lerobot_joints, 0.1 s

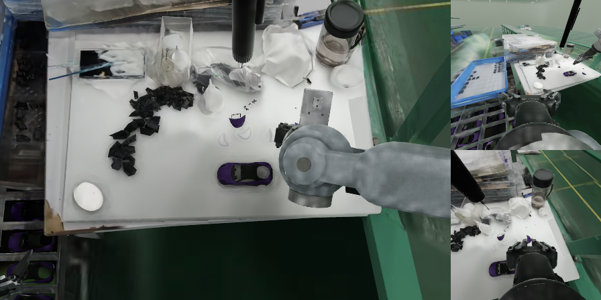R joints 13 55 -81 103 134 3 64, 523 -132 39, 48 -7 -87, -16 -99 -1, 15. L joints 128 -71 -74 -135 -28 31 30, 305 346 139, 78 -21 -59, -26 -97 0, 102. Camera 155 3 991, 33 0 -94, 0 -100 0
{"right_j1.pos": 12.6, "right_j2.pos": 54.9, "right_j3.pos": -80.8, "right_j4.pos": 102.7, "right_j5.pos": 133.9, "right_j6.pos": 2.6, "right_j7.pos": 64.4, "right_grip.pos": 15, "left_j1.pos": 127.7, "left_j2.pos": -70.6, "left_j3.pos": -73.8, "left_j4.pos": -135.0, "left_j5.pos": -27.9, "left_j6.pos": 31.5, "left_j7.pos": 30.4, "left_grip.pos": 100}

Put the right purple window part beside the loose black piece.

{"right_j1.pos": 11.7, "right_j2.pos": 52.8, "right_j3.pos": -80.8, "right_j4.pos": 103.5, "right_j5.pos": 132.1, "right_j6.pos": 2.1, "right_j7.pos": 63.6, "right_grip.pos": 9, "left_j1.pos": 127.7, "left_j2.pos": -70.6, "left_j3.pos": -73.8, "left_j4.pos": -135.0, "left_j5.pos": -27.9, "left_j6.pos": 31.5, "left_j7.pos": 30.4, "left_grip.pos": 100}
